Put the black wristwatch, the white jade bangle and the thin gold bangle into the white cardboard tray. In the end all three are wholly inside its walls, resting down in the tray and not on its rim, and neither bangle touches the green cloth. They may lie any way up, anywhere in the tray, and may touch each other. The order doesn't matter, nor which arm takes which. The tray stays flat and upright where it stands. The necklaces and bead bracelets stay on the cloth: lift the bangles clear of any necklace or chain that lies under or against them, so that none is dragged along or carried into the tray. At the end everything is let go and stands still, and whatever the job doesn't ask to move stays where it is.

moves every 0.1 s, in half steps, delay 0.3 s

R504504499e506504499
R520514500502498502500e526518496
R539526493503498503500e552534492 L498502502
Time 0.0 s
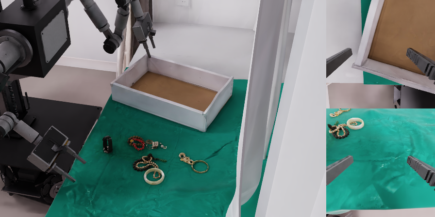C537 R425791543575563480475498403093e303770561 L488777738529595493479499402092e443766755

R557534491503496505500e575544489
R574540493504494507500e596548489
R589540496506492507500e611544485
R603534503506488509500e629540483
R613524509504484509500e643530480
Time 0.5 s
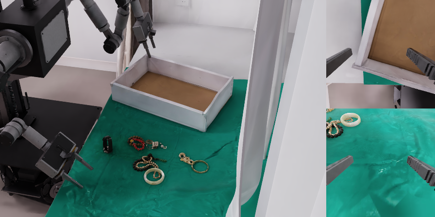C537 R436800540572567482476500403093e317776559 L488777738529595493479499402092e443766755

R618508516502480510500e647516479
R617494521502480510500e649502479
R612482522500480508500e641488481
R601472522498480509500e629476481
R587466521498480509500e615470484
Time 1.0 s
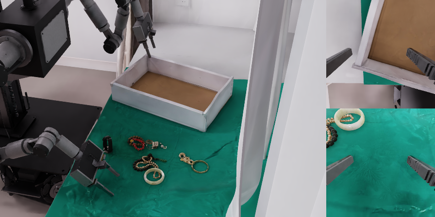C537 R463807542566575495490502401093e350782555 L488777738529595493479499402092e443766755

R568466518497484507500e590470488
R551470515497488505500e566474491
R528478508498492500500e538484494
R511488504e514492497
R505494503
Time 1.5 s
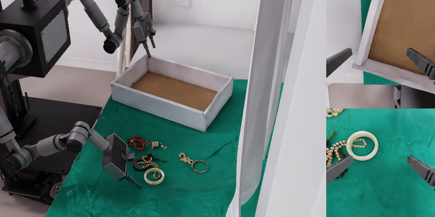C537 R484800546561579503504501400093e376778551 L488777738529595493479499402092e443766755

R503496503
R502496502
R502496502
R503496503
R502498502
hold
R507508503500500500475
R515518505500500500475
R516520507500498500485
R516520507500498502460
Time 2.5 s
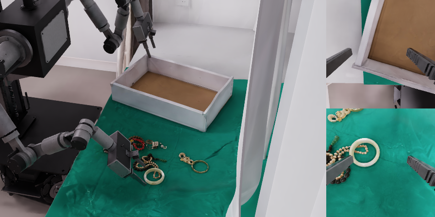C537 R485800547560580504506500400084e380776551 L488777738529595493479499402092e443766755

R517520504500500502462
R517520504500500500473
R518522506500500500486
R515520505498500500495
R515518503498500498495
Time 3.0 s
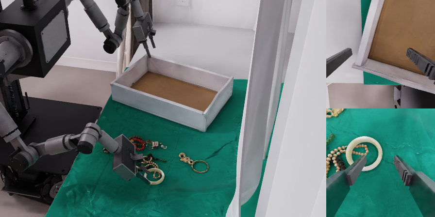C537 R489806549559580505507501400038e382776553 L488777738529595493479499402092e443766755

R515518503
R513516503
R506508501
R506506501
R508510500
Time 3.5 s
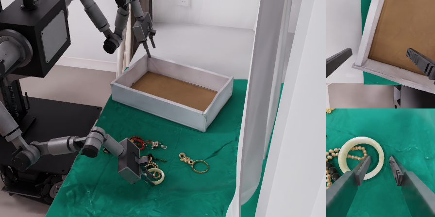C537 R493811550560580504506500400033e382776554 L488777738529595493479499402092e443766755

R504506501500500500468
R500502500500500500468
R500500500500500500479
R502500500500500500491
R502500500500500500491
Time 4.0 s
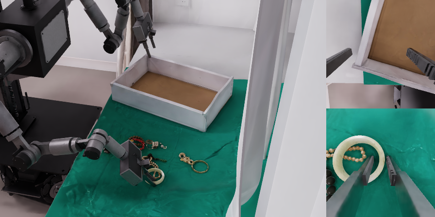C537 R494813550560580504506500400010e383776554 L488777738529595493479499402092e443766755

R500500500500500500492
R500488500
R500476500
R502472500
R502472500
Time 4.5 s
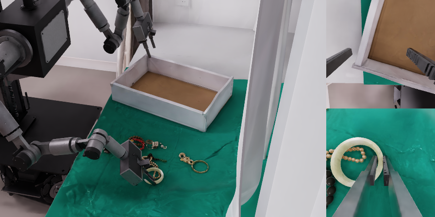C537 R494812550560580504507500400010e383775554 L488777738529595493479499402092e443766755

R500472500
R500478500
R502490500
hold
hold
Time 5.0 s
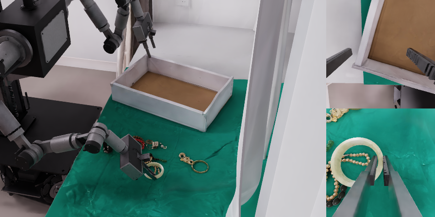C537 R495805551560580504507500400010e386774554 L488777738529595493479499402092e443766755

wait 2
R507498521502496500492e508498506
R522488579506488501492e525492529
R539474655510476500492e548484559
R545452728514462497492e563474586
R537428781514452497492e569460605
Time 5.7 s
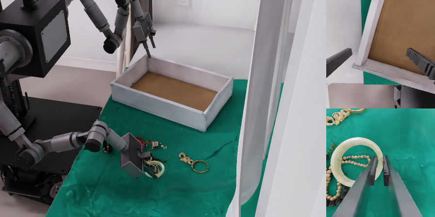C537 R497804556559580507510502401010e389772559 L488777738529595493479499402092e443766755

R514410806509446496492e568446618
R481394816505442493492e557436627
R448388807500440492492e541428628
R417390787496442491492e528424623
R398404747492446490492e511430610
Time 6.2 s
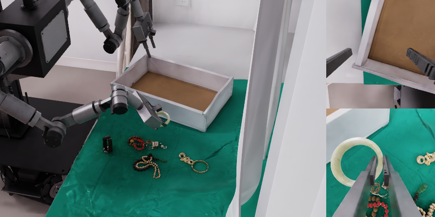C537 R502785630551576540552510415010e403762583 L488777738529595493479499402092e443766755

R398424695491454488492e498440593
R414446638492466490492e493456567
R444470578495480495492e494472538
R478488530498494498492e497488515
R497498505
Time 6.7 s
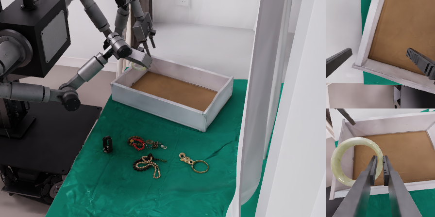C537 R481763686537575555583500444010e408747608 L488777738529595493479499402092e443766755

hold
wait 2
R503510505e500502500
R510536518500496500492e498504500
R515570531500494502492e496506501
R519600537499496504492e495508503
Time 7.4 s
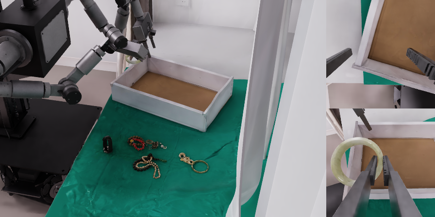C537 R476761693535576555586498449010e407744613 L488777738529595493479499402092e443766755

R520622534499496504492e493508504
R517634523499498504492e492510502
R515636511499502504492e492508502
R508626500497502503492e495506503
R505600493496504501492e497504503
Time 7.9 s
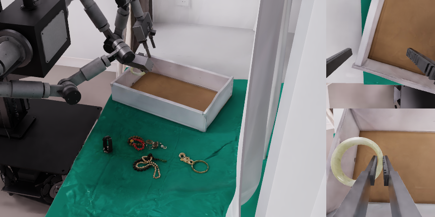C537 R482788701531577556588499452010e406745613 L488777738529595493479499402092e443766755

R503562493e498502502
R502522498e500498502
hold
hold
hold
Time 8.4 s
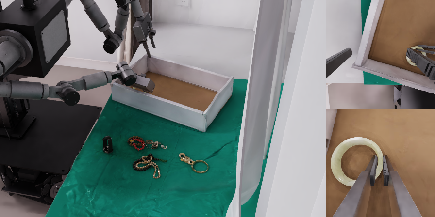C537 R482811700530579553587500451010e404747613 L488777738529595493479499402092e443766755

hold
R500500500498500500523
R500500500498500500523
R500498500500500500516
hold
hold
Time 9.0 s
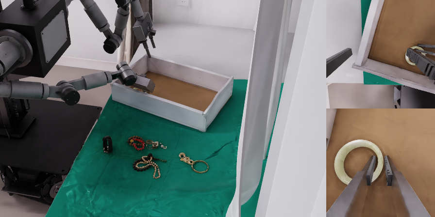C537 R482810700531579553587499451029e405747613 L488777738529595493479499402092e443766755

hold
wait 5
R505472505504500499500e504494499
R518400516509500496500e514484497
R526320523517500492500e523470495
R518268516520500489500e529464491
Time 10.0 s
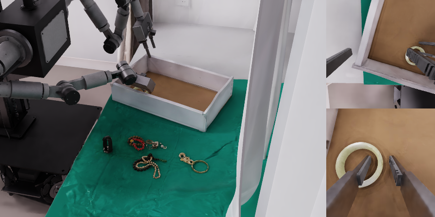C537 R483808701531579554587499451032e406745613 L488777738529595493479499402092e443766755

R499272504518500488500e527464492
R486310493514500489500e521468493
R486378491508500492500e513478495
R493454495e505492497
R500494498
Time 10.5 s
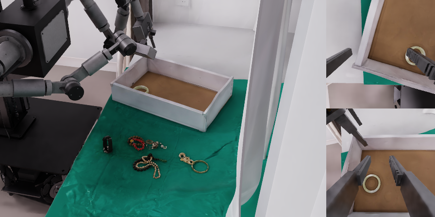C537 R485754704538566565587499450032e411739612 L488777738529595493479499402092e443766755

hold
hold
hold
hold
R524512478500506502500e504504489
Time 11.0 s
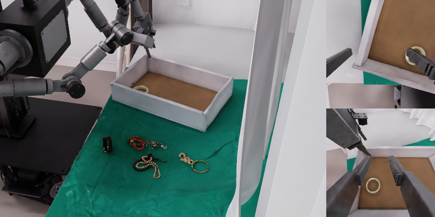C537 R485747703539564566587499450032e413738608 L488777738529595493479499402092e443766755

R585542415501526506500e512518462
R653584324502550510500e520534426
R691622236501570512500e519550393
R614582323500544508500e509532430
R598594287497546507500e501536422
R618640168496570509500e494550382
R573602258495550507500e493534415
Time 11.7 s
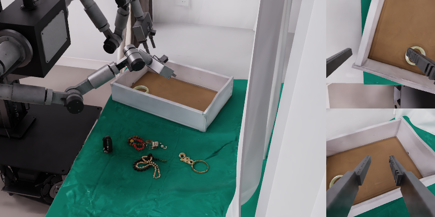C537 R516769661556568548561506421032e416745593 L488777738529595493479499402092e443766755

R537590272495544505500e485530423
R528610198491556504500e476536401
R510572299493536504500e481522435
R494548356494524501500e484516454
R493538370496522501500e484514458
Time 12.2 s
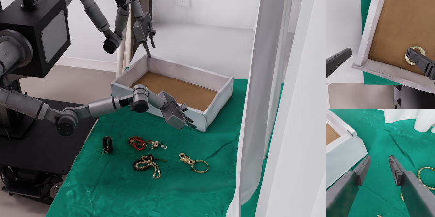C537 R534797587568573511513503401032e414753573 L488777738529595493479499402092e443766755

R493524426496512501500e490506476
R499504488
hold
hold
hold
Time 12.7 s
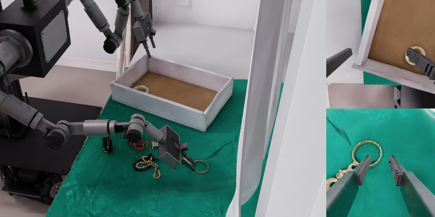C537 R533806565568574500500500400032e410756562 L488777738529595493479499402092e443766755

R510504500
R520510498
R524512497
R518506498
R515508501
R515516501
R515516501
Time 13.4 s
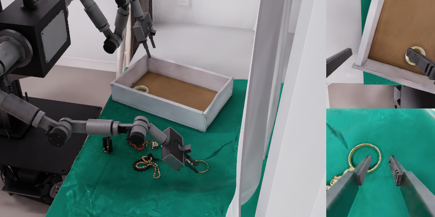C537 R537808564568574500500500400032e413753562 L488777738529595493479499402092e443766755

R512508499
R510506500
R509508502
R504504501502500502469
R502500500502500502469
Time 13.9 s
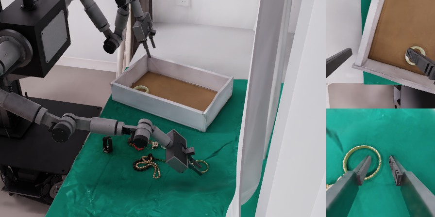C537 R540811564568573500500500400032e416749563 L488777738529595493479499402092e443766755

R502500500500502500479
R500500500498500500492
hold
hold
hold
